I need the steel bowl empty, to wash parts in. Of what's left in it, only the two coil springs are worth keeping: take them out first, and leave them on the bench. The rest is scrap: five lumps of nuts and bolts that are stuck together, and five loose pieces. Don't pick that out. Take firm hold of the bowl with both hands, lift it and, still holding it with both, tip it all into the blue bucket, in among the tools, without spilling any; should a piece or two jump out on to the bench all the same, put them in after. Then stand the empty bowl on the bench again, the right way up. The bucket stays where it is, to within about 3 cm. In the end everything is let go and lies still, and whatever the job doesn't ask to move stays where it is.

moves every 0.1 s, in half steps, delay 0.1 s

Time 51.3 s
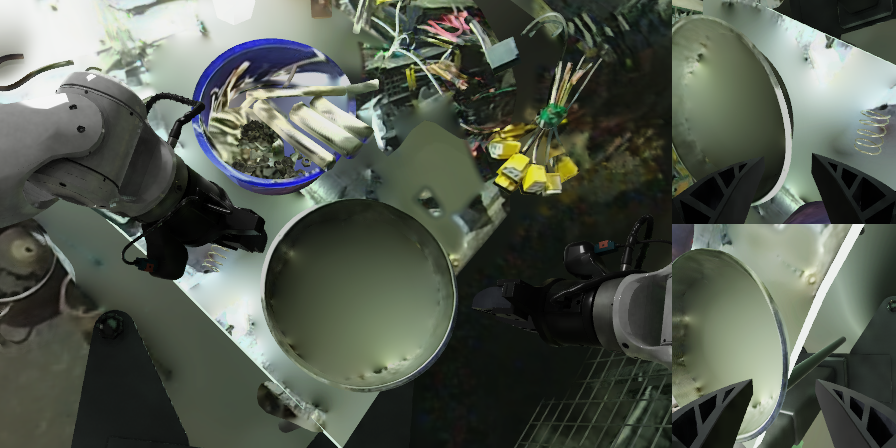C570 R570690286452585519584551481044e621615201 L499691305552585493419552527043e394629274

hold
hold
hold
hold
hold
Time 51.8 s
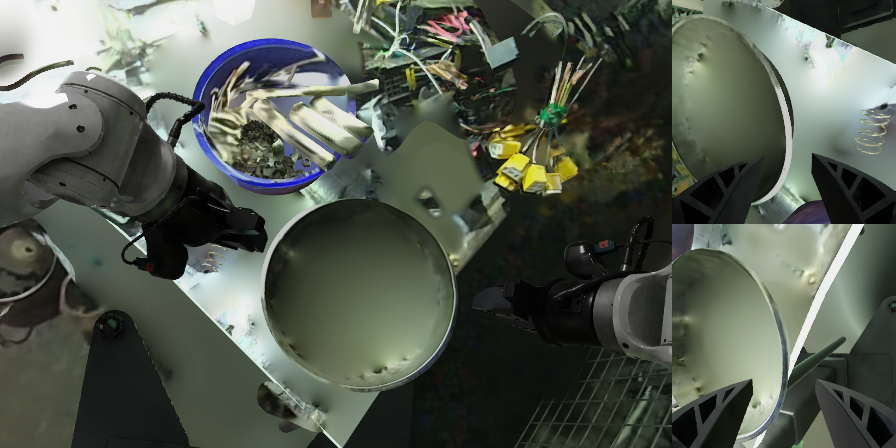C570 R570690286452585519584551481044e620615201 L499691305552585493419552527043e394629274

hold
hold
hold
hold
hold
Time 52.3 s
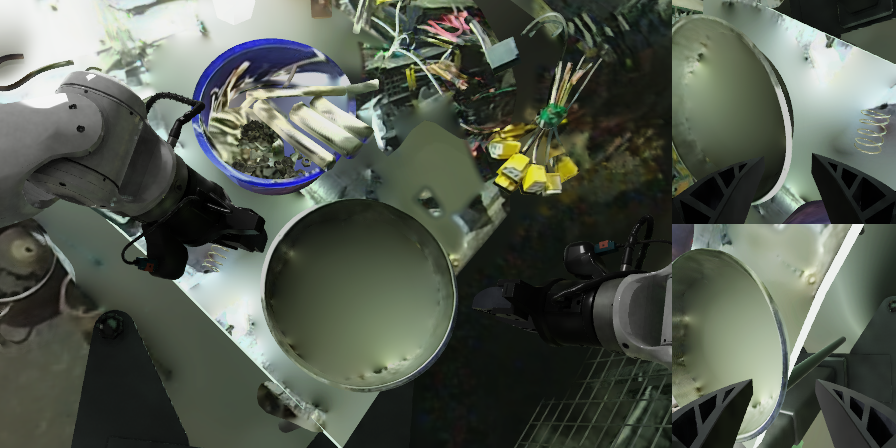C570 R570690286452585519584551481044e620615201 L499691305552585493419552527043e394629274

done
